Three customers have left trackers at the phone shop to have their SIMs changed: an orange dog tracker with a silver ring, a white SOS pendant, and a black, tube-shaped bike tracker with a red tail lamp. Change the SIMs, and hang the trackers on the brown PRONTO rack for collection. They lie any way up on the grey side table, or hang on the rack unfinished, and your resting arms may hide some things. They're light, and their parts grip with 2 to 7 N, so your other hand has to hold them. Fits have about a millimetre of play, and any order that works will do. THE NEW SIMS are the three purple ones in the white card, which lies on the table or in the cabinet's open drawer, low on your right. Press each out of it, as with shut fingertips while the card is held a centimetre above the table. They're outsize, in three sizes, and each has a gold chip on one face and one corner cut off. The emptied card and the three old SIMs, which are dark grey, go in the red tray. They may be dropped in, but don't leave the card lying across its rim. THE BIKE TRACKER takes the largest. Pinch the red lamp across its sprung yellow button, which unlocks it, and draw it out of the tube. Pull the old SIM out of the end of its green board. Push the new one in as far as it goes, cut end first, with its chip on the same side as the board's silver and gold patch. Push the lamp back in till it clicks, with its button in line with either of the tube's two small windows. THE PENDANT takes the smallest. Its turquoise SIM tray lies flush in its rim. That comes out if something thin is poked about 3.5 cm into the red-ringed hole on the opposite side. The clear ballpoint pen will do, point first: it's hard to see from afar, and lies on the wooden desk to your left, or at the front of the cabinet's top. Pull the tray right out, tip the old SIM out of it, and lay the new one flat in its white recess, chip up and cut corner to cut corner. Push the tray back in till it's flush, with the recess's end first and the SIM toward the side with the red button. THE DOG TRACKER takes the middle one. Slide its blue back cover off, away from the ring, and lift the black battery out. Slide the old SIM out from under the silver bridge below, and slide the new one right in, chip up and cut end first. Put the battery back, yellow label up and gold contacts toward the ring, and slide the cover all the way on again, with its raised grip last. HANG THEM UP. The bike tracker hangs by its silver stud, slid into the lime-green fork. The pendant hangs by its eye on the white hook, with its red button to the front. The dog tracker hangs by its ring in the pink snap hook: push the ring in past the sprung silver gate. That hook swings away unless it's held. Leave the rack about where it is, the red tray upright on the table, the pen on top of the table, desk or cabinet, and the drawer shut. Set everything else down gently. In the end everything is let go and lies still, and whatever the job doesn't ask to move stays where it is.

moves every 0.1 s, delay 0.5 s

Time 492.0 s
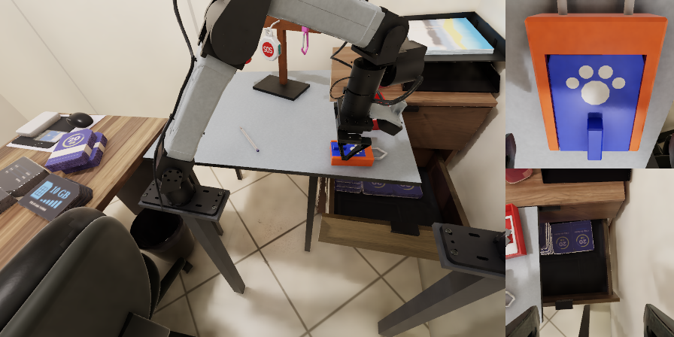C547 R624534348513587547596501471068 L546607356493600504482502402098

L497516500500501503500
L496518499500501503500
L495520499500501503500
L495518499499501504500
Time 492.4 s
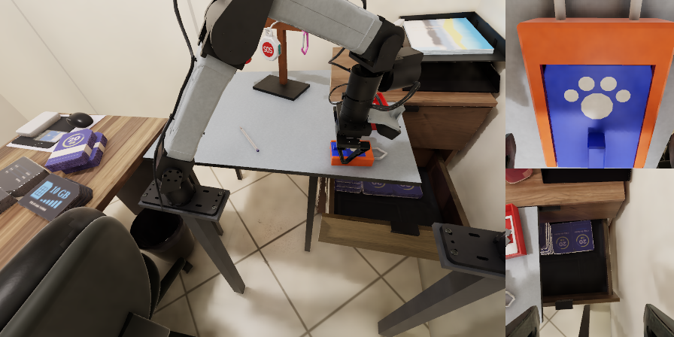C547 R624534348513587547596501471068 L546609356494600504482503402098

L495514499499501504500
L496513499499501504500
L496513499499501504500
L496513499499501504500
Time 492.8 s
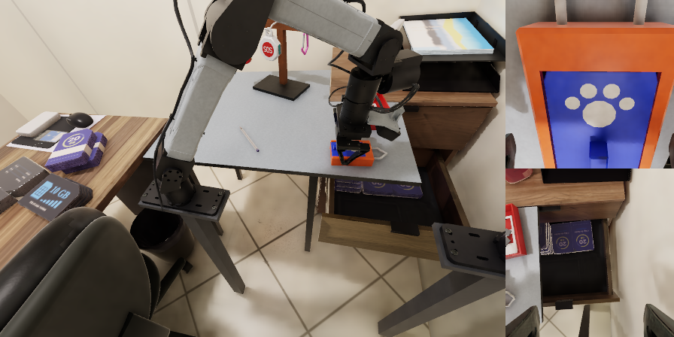C547 R624534348513587547596501471068 L546611356495600505482504402098

L496513499499501504500
L496512499499501503500
L497509500
L498504500
L499503500
L499502500
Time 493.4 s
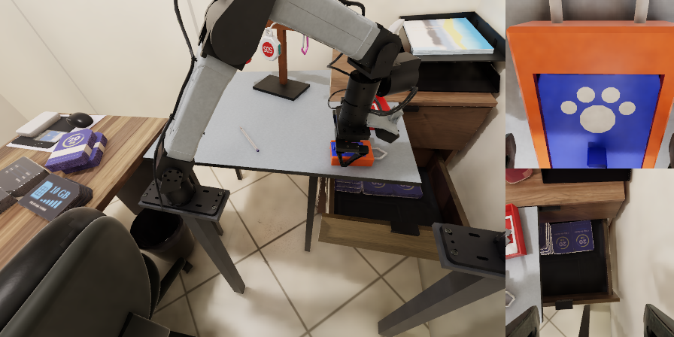C547 R624534348513587547596501471068 L546613356494600505482504402098

hold
hold
hold
hold
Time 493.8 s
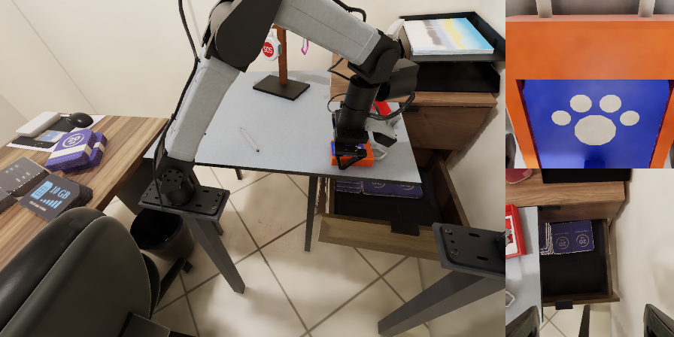C547 R624534348513587547596501471068 L545614356493600504481503402098

L500500500500499500460
L500500500500499500460
L500500500500499500460
L500500501500500500460
L500500500500500500460
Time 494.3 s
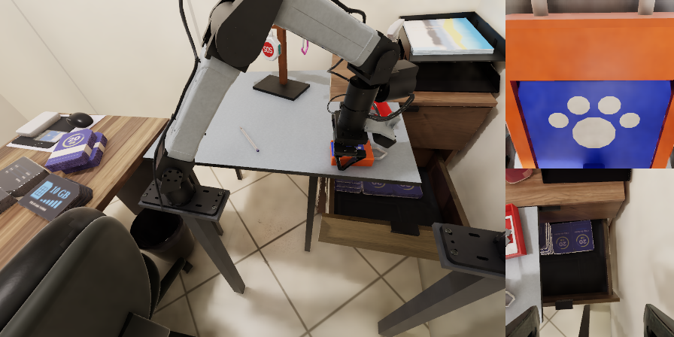C547 R624534348513587547596501471068 L545615355492600504481503402098

L500500500500500500460
hold
hold
hold
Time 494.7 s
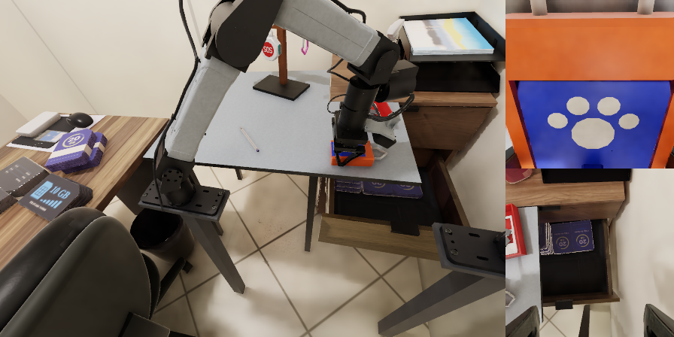C547 R624534348513587547596501471068 L545615355492600504481503402070

hold
R490504507503496501470 L503485501500500499490
R480509514506492502470 L506470501501500497490
R471514518507489504486 L510456503501500494490
R473514514505490506500 L516455504502500491490
R470514517506489507500 L513448510503498490490
R467514523508487506500 L507442516503495490490
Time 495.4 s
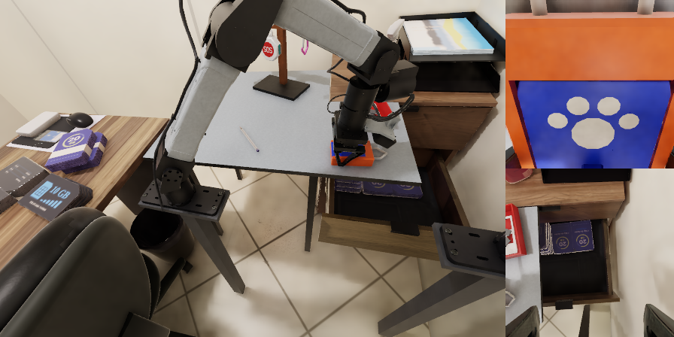C547 R624534348514587548596501471060 L545615355492600504481503402070

R463516524508486507500 L505438519503494489490
R461517523508486507500 L499449524505490485490
R461517524508485507500 L492463524505487484490
R462516522507486507500 L484475520505486486490
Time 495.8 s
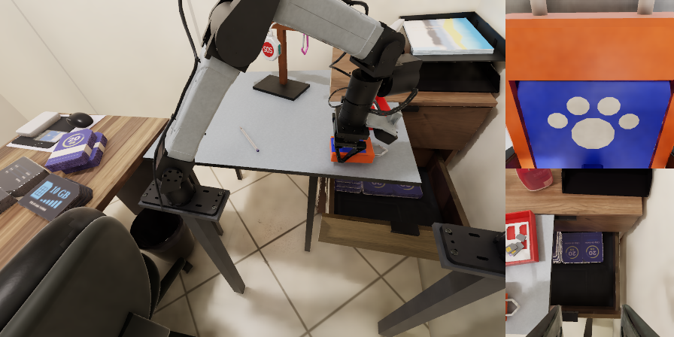C547 R618537353509583556598503481039 L544611355490599503481501402070

R464519522506486507500 L481480519504485488490
R464522522505486507500 L482479521505484487490
R464523522504486507500 L483476522505484486490
R462523523505484506500 L483473524506483484490
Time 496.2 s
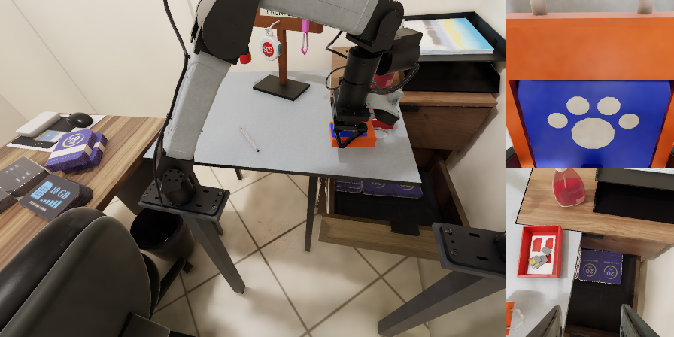C547 R608541362498575566600507496039 L544601359496600505486504401070

R461525524506483506500 L482474524506483484490
R463525520504484505500 L483476522506484486490
R463525519503484505500 L483477522506484486490
R462523521505483504500 L482477523506484485490
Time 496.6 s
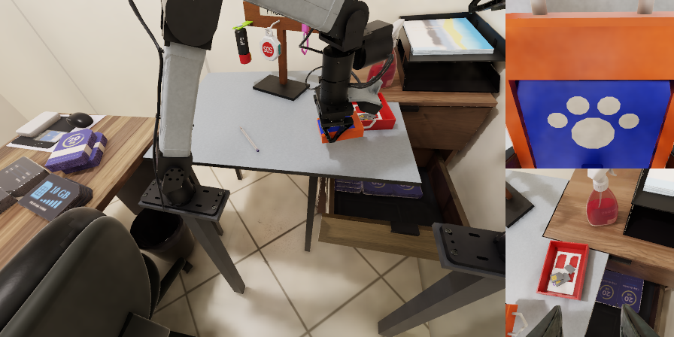C547 R598545371485567573599510511039 L537600364505600508499508400070

R464523518505484504500 L483477522505484486490
R463526517504484504500 L482476523505484485490
R461525519505483504500 L483477523506484485490
R464525517504484503500 L483478521505485486490
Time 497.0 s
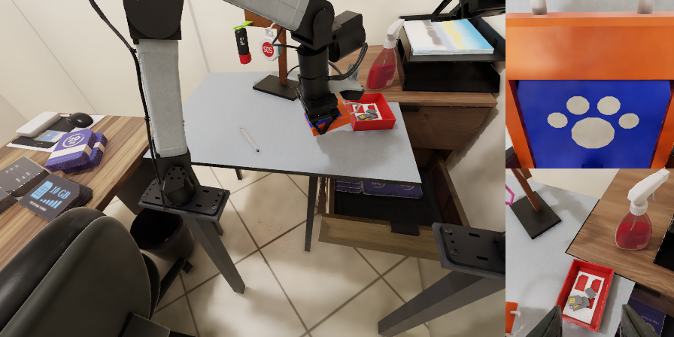C547 R588549379472558577596511526039 L531598370516598515515512402070

R463527516504483503500 L484478521505485485490
R462526518505483503500 L483478521505484484490
R464526516504483503500 L484479519504485485490
R464522517505483502500 L484478519504485485490
